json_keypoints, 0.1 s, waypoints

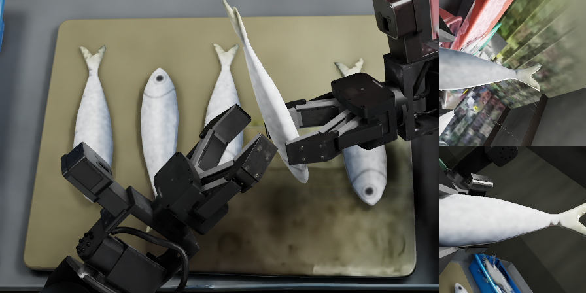R 356 -5 1008, -38 92 13, 68 37 -63, 55. L 357 28 1041, 66 -70 25, -64 -36 68, 76. Camera 153 -2 1624, 30 11 -95, 3 -99 -10
{"right": {"points": [402.2, -114.8, 992.6, 330.7, -18.9, 1031.6, 382.1, 9.1, 984.1]}, "left": {"points": [277.1, 112.8, 1011.0, 325.9, 10.9, 1073.8, 387.4, 45.5, 1008.7]}}

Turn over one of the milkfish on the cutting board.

{"right": {"points": [395.2, -115.7, 994.2, 330.3, -17.6, 1035.8, 376.0, 7.6, 991.2]}, "left": {"points": [282.0, 105.6, 1012.6, 330.5, 4.2, 1076.1, 392.0, 38.1, 1011.7]}}
